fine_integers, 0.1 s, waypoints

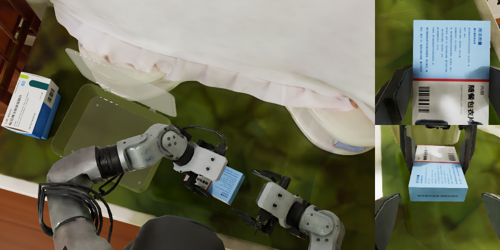R 210 -84 94, 19 83 -53, 98 -22 0, 81. L 221 -20 58, -19 -72 -67, -98 22 4, 68. Camera 109 11 974, 22 7 -97, 29 -96 0
20995,-8376,9353,-18105,-14482,-10030,8061,22065,-1963,5839,15161,-18546,6272,6756

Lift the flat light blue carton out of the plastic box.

21053,-8452,9438,-18099,-14462,-10064,8180,22272,-1965,6071,15010,-18730,6334,6145
